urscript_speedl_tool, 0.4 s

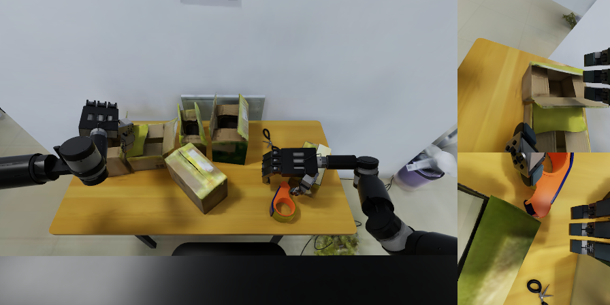R 223 783 404, 15 99 4, 71 -8 -70, 84, tips -112 -51 140, -138 -147 138, -112 -167 138, -86 -184 131. L -415 632 507, -22 96 -20, -82 -7 57, 114, tips -110 43 144, -160 173 129, -134 195 129, -108 213 121. Base. Head 0 54. Camera 860, 0 81 58, 100 0 0

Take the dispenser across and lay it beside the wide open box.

speedl(in_tool([-0.001, 0.005, 0.026, 0.07, 0.00, -0.17]), a=5) # right
rq_move(68) # right
set_thumb([0.000, 0.000, 0.000]) # right
set_index([0.000, 0.000, 0.000]) # right
set_middle([0.000, 0.000, 0.000]) # right
set_ring([0.000, 0.000, 0.000]) # right
speedl(in_tool([0.000, 0.000, 0.000, 0.00, 0.00, 0.00]), a=5) # left
rq_move(0) # left
set_thumb([0.000, 0.000, 0.000]) # left
set_index([0.000, 0.000, 0.000]) # left
set_middle([0.000, 0.000, 0.000]) # left
set_ring([0.000, 0.000, 0.000]) # left
set_base([0.000, 0.000, 0.000])
set_head([0.00, 0.00])
